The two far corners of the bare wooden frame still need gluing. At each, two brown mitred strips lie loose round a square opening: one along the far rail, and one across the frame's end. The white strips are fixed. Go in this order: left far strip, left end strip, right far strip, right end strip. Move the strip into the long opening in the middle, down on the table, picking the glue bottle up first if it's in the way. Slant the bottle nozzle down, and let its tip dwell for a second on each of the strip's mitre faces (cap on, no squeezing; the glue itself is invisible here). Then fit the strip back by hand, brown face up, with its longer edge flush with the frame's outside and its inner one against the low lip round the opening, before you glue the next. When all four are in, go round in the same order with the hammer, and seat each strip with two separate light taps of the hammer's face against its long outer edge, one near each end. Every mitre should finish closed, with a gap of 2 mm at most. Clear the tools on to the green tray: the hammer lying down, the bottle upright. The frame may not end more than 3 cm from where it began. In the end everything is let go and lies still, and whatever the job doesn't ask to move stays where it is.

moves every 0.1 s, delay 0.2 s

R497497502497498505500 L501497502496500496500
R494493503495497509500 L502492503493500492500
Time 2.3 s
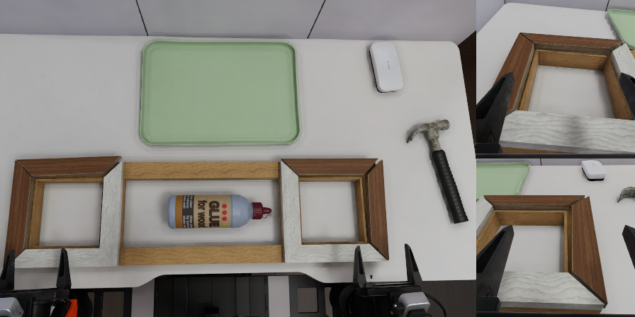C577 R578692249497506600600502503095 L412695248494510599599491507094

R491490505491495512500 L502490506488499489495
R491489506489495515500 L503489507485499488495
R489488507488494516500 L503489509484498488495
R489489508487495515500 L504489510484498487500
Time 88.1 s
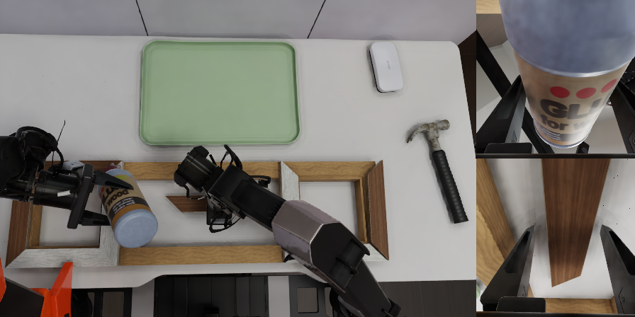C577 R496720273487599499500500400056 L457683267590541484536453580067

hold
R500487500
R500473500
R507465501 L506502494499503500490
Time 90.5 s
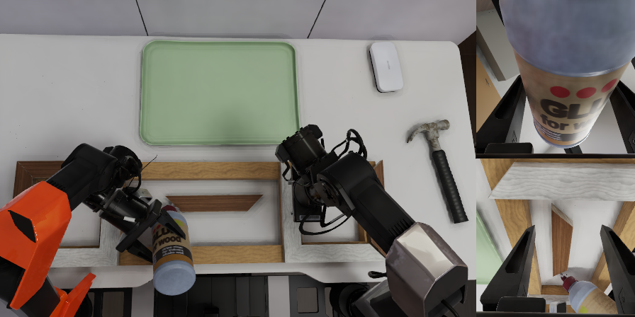C577 R535697273487599500502500400056 L477694246573538443568463563067

R505498499 L501504499
R502499499 L501501499
hold
hold
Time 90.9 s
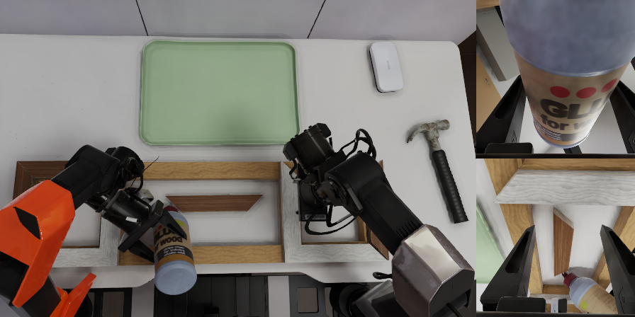C577 R537696273487599500502501400056 L477696246573538443568463563067

hold
hold
hold
hold
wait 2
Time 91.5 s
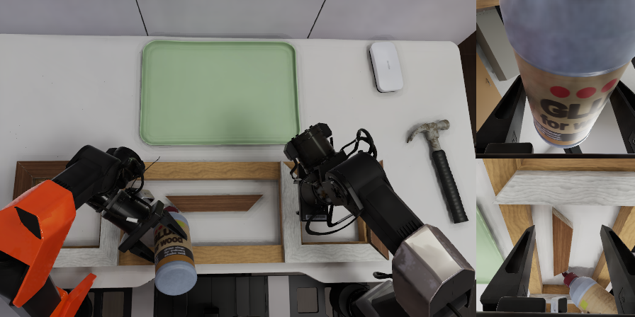C577 R538696273487599500502500400056 L477696246573538443569463563067

L504501504
L507501507500501499490
L506502506
L503502503
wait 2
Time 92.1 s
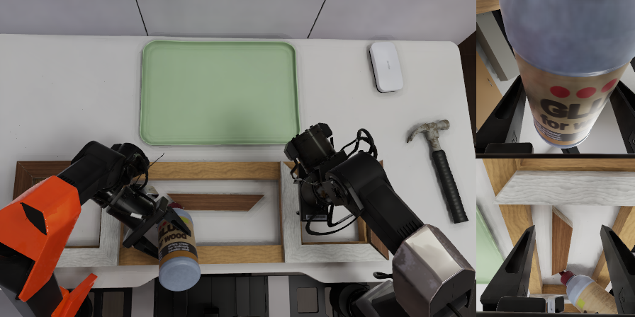C577 R538696273487599500502500400056 L479696248573537442569462562067

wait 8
L500500501
hold
L499488496
L498476492
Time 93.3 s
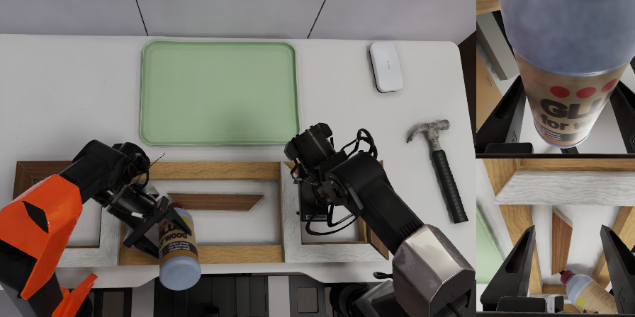C577 R538696273487599500502500400056 L479696248572537442569463562067

L514479493501502499490
L529488497502503498490
L537496499502504497490
L523499501
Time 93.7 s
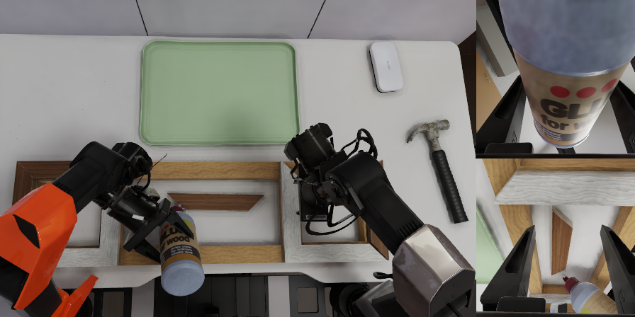C577 R538696273487599500502500400056 L483690246572537441570464562067

L524500501501502498490
L531500502499502499490
L538499501500504496490
L525500501500503497490
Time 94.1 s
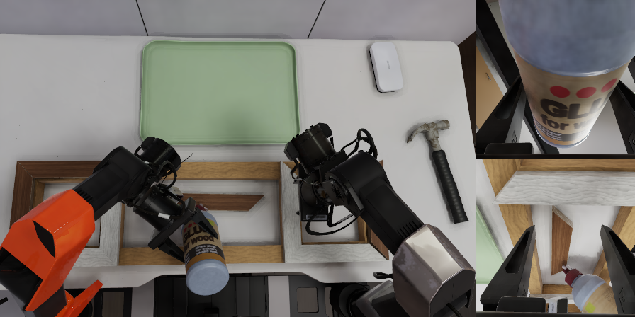C577 R538696273487599500502500400056 L494690246571536439571464561067

L525501501500503497490
L532499501499503498490
L539498501499504496490
L525500502500503497490
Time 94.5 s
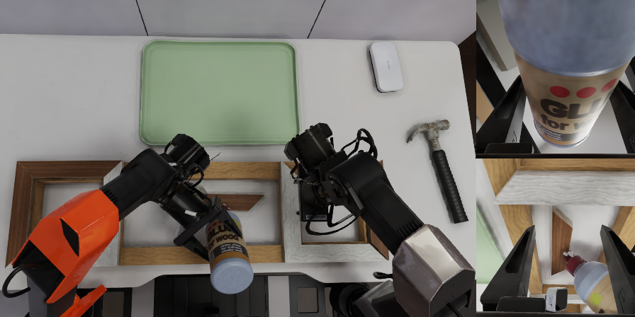C577 R538696273487599500502500400056 L503690247569533436572464559067

L525502502500503497490
L528501502499503498490
L530500501499504496490
L522501502499503497490
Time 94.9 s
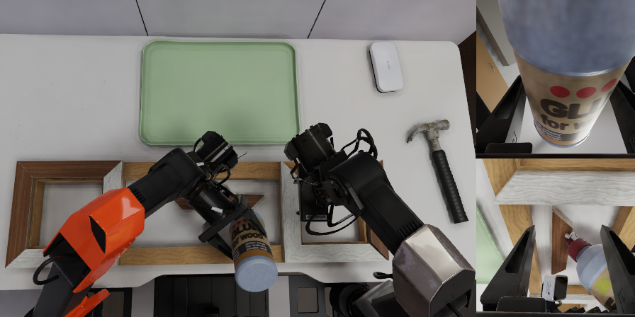C577 R538696273487599500502500400056 L516689247567530432574463556067

L511508503
L503511504
L500510504
L500507504
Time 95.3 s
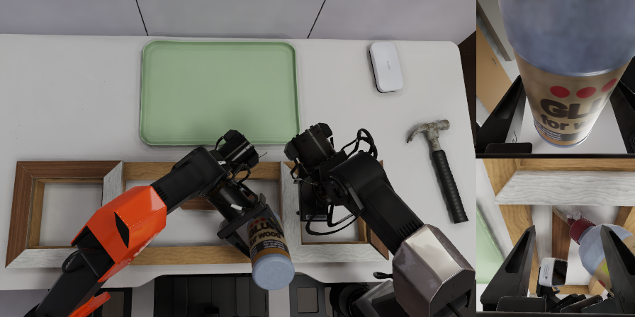C577 R538696273487599500502500400056 L523691247565527429575463554067

L501503503
L498499504
L495497506
L493497507
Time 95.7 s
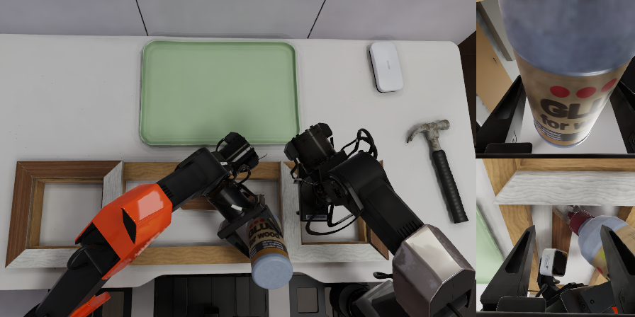C577 R538696273487599500502500400056 L522695247564527428576463554067

L494497507
L497497505
L499496504
L500496504
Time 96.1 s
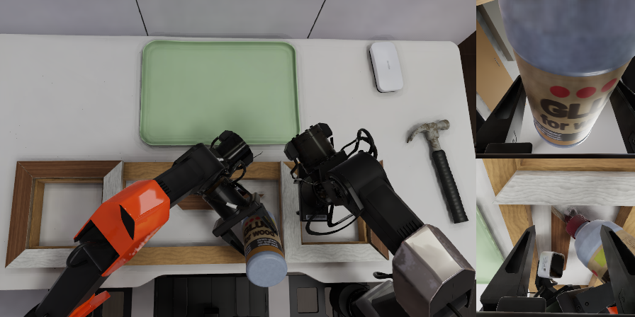C577 R538696273487599500502500400056 L520695248564527428576463554067

L500497504
L500497504
L500497503
L500497503
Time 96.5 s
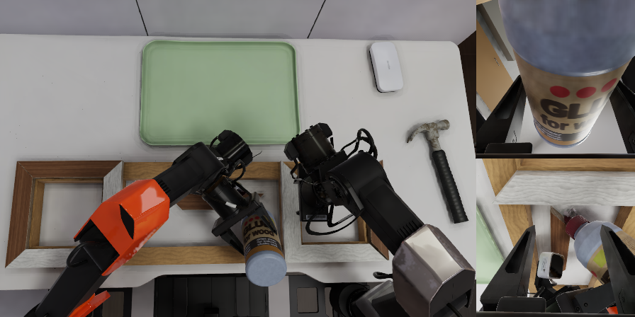C577 R538696273487599500502500400056 L520695249564527429576463554067

L500498501
L500498501
hold
hold
